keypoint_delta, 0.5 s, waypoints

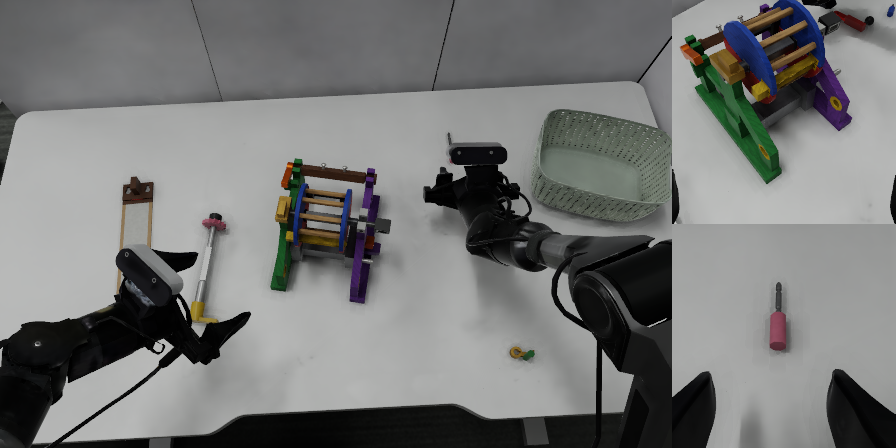R 191 803 473, -2 59 81, 100 0 3, 53. L -164 659 226, 60 59 54, 68 -1 -74, 99. Camera 861, -2 90 43, 100 2 0

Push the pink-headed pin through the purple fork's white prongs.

R499547565520499502482499500 L500500500503500496497500503
